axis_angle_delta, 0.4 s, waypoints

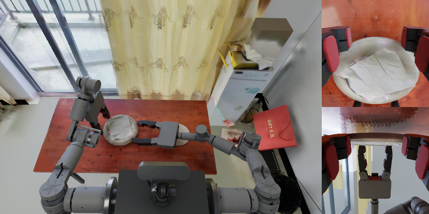R 492 160 56, 21 95 -25, -98 21 0, 106. L 544 399 61, -1 -4 -100, 96 -27 0, 106. Camera -126 23 1295, 56 -2 -83, 0 -100 2

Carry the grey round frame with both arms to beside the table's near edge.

right position: 0.6 -1.9 0.1; rotation: 0.04 0.72 0.69 0.6
left position: 0.3 -2.3 -0.1; rotation: -0.81 -0.02 0.59 0.5
